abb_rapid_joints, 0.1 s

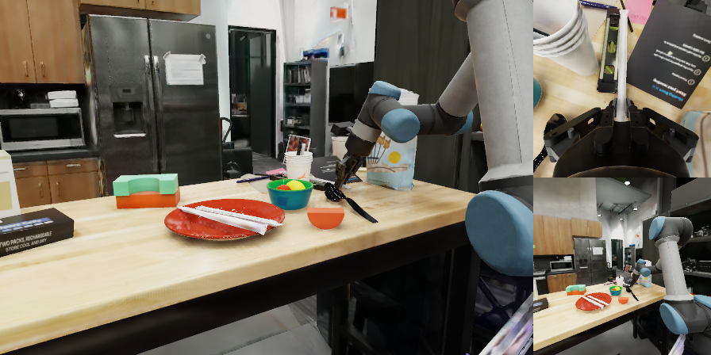R joints -215 -69 114 -154 -74 -38, 613 -178 24, 42 5 -91, 11 -99 0, 17. Camera -35 723 292, 71 -66 -23, -68 -73 -1
MoveAbsJ [-214.7,-68.7,113.5,-154.2,-74.0,-38.0], vmax, fine, tool0;
g_MoveTo 17.0;

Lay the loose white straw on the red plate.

MoveAbsJ [-214.7,-69.8,113.0,-152.5,-74.0,-38.0], vmax, fine, tool0;
